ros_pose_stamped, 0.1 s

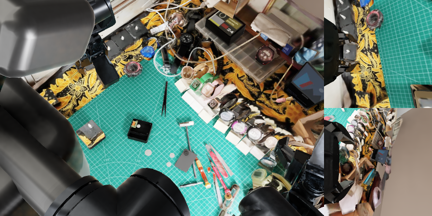R 462 -330 153, 79 22 -57, 26 -97 -2, 107. L 337 285 21, 6 20 -98, -95 30 0, 52. Camera -15 -304 1011, 34 31 -89, 67 -75 0
right_pose: {position: {x: 0.4618, y: -0.3302, z: 0.1531}, orientation: {x: -0.879, y: -0.112, z: -0.459, w: 0.067}}
right_gripper: {position: 0.1066}
left_pose: {position: {x: 0.3373, y: 0.2845, z: 0.0209}, orientation: {x: -0.588, y: 0.802, z: 0.062, w: 0.083}}
left_gripper: {position: 0.0516}

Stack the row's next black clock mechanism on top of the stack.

left_pose: {position: {x: 0.3369, y: 0.2838, z: 0.0227}, orientation: {x: -0.588, y: 0.802, z: 0.062, w: 0.083}}
left_gripper: {position: 0.0105}
